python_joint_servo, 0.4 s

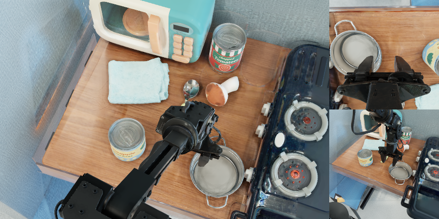R joints -6 9 29 2 54 -11, 281 -28 61, -3 2 -100, -4 100 2, 40. Camera -7 -92 853, 40 16 -90, 36 -93 0
arm.servo_j([-0.112, 0.150, 0.502, 0.032, 0.949, -0.185])
arm.gripper.move(0.040)

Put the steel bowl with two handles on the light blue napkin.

arm.servo_j([-0.124, 0.141, 0.505, 0.028, 0.938, -0.198])
arm.gripper.move(0.039)
